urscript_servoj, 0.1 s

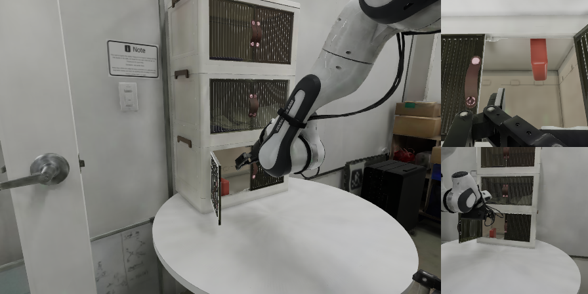R joints -8 37 2 -119 -1 205 -2, 741 -63 202, 75 -6 -66, 7 100 -2, 87. Camera 46 500 486, 82 -53 -23, -54 -84 0
servoj([-0.1355, 0.6479, 0.0433, -2.0811, -0.0218, 3.5855, -0.0410])
rq_move(0)

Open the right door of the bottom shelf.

servoj([-0.1420, 0.7472, 0.0438, -1.9515, -0.0122, 3.5893, -0.0271])
